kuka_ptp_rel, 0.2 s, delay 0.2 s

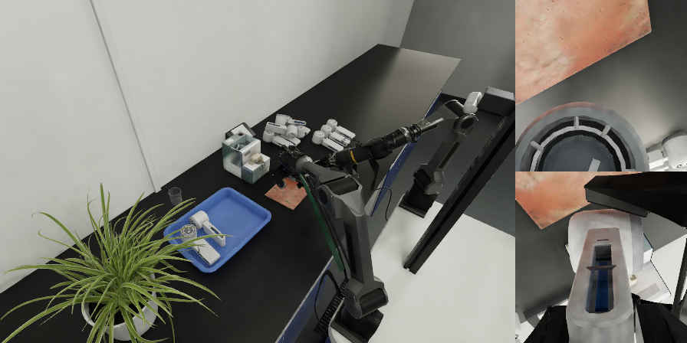R joints 45 88 -51 -66 24 -65, 341 -67 173, 77 23 -60, 5 91 42, 20. L joints -28 126 -101 -37 48 -77, 426 -42 107, 20 -59 -78, 88 -25 41, 96. Camera 0 741 842, 48 -60 -64, -78 -62 0

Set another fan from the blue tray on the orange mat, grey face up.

R: GRIP(0.0)
L: PTP_REL {A1 0.24, A2 -1.32, A3 2.66, A4 -0.85, A5 -0.71, A6 1.40}
L: GRIP(56.0)
